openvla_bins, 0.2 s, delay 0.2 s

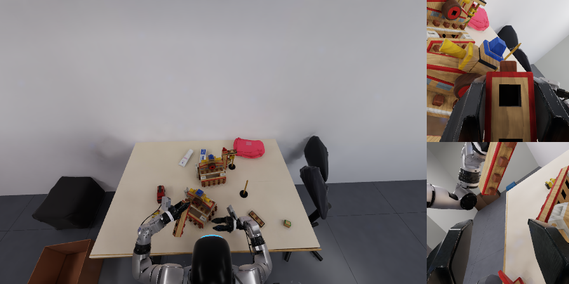R 5 409 827, -99 -3 -15, -15 -15 98, 48. L -131 298 819, 74 -42 53, 56 -4 -83, 31. Camera 1004, 1 -70 -72

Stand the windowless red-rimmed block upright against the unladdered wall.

128 128 128 128 127 128 148 141 126 127 133 141 128 0
